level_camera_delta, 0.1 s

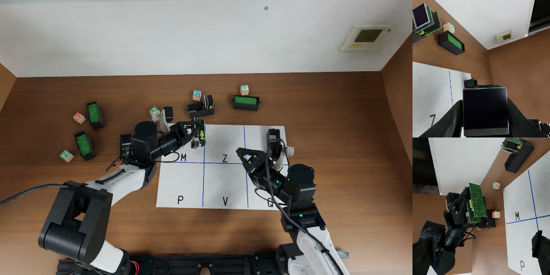R 110 699 286, -69 22 70, 29 96 -1, 93. L -30 716 401, 78 21 60, 37 -92 -16, 35. Camera 899, 0 89 45, 100 0 0

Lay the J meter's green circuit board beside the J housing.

R454517505492491522501 L509503482481506464486
